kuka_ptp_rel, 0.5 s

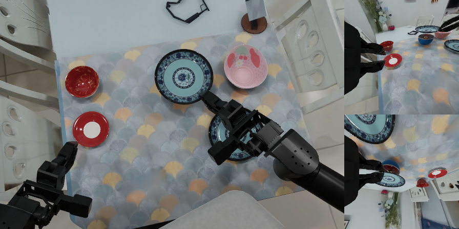R joints 0 -47 35 -120 55 14 30, 461 -123 119, 71 42 -56, 49 28 83, 5. L joints 41 80 -3 -128 -33 16 -11, 385 278 108, 65 -34 -68, -58 36 -73, 18. Camera 180 31 1091, 24 -5 -97, -20 -98 0

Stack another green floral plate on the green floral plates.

R: PTP_REL {A1 -0.01, A2 0.04, A3 0.07, A4 0.12, A5 0.01, A6 0.00, A7 0.00}
R: GRIP(0.0)
L: GRIP(18.7)
